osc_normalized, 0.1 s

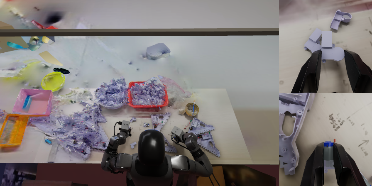R 200 -179 39, 24 39 -89, 84 -54 -1, 11. L 261 158 38, 70 -13 -70, -19 -98 0, 32. Camera -120 45 1102, 54 3 -84, 5 -100 -1

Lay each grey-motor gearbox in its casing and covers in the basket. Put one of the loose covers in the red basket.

[0.002, -0.010, 0.029, 0.000, 0.000, 0.000, 1.00, 0.012, -0.004, 0.031, -0.001, -0.004, 0.002, 1.00]
